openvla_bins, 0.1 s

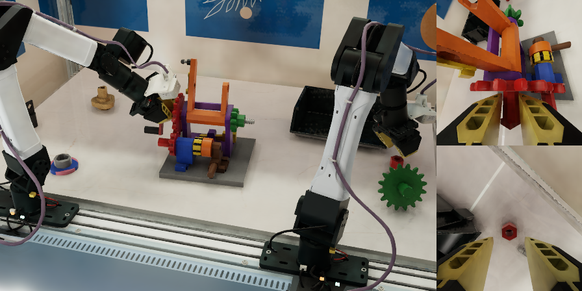R 425 7 1341, 25 77 59, 40 47 -78, 47. L -112 -78 1347, 72 50 48, -18 81 -56, 22. Camera 756, 0 -85 -52

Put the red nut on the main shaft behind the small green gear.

128 128 128 128 128 128 133 128 128 128 128 128 128 0
